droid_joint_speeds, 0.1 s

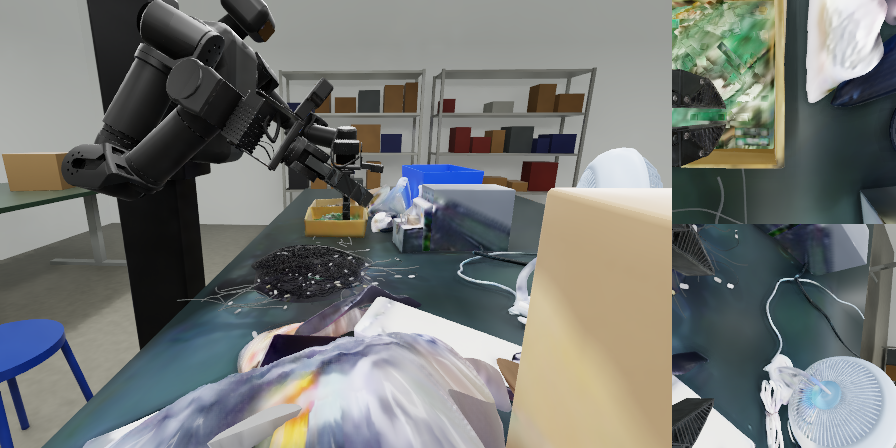R joints 25 -12 -30 -155 -2 70 42, 380 -328 214, 79 22 -57, 27 -96 1, 108. L joints -41 58 -61 -109 142 44 79, 328 225 60, 0 0 -100, 0 -100 0, 18. Camera 352 -943 323, -5 97 -24, 100 5 0

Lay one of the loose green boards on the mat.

[0.00, 0.00, 0.00, 0.00, 0.00, 0.00, 0.00, 0.00, -0.01, 0.00, -0.01, -0.01, 0.00, -0.02, 0.01, 0.99]
